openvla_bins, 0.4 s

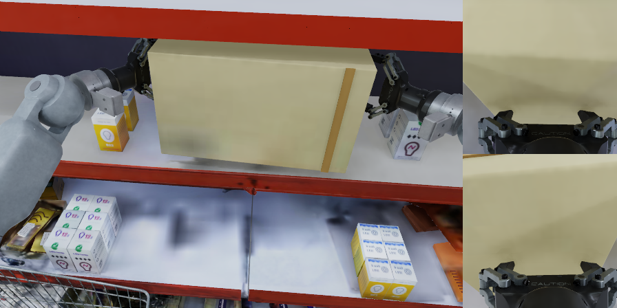R 280 -177 802, -61 -47 64, 3 -82 -57, 101. L -142 -222 839, 63 -43 65, -3 82 57, 101. Camera 913, 2 -77 -63

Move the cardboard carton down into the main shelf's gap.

121 147 101 129 123 125 255 134 149 99 129 135 133 254
